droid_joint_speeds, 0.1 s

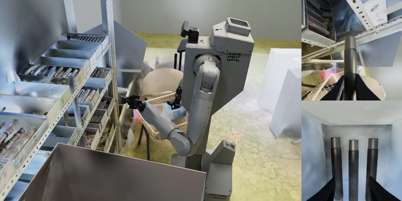R joints 26 -64 35 85 -35 -14 9, 197 -473 64, 23 17 -96, 58 -81 0, 45. L joints 9 34 -41 -112 95 9 -13, 531 -35 465, 66 -72 -20, -21 -44 88, 16. Camera 140 1575 1577, 11 -82 -56, -99 -14 0

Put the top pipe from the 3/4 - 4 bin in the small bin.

[0.27, -0.38, -0.17, 0.44, -0.31, -0.09, -0.18, 0.48, -0.03, -0.08, -0.14, 0.12, -0.26, -0.10, 0.28, 0.90]
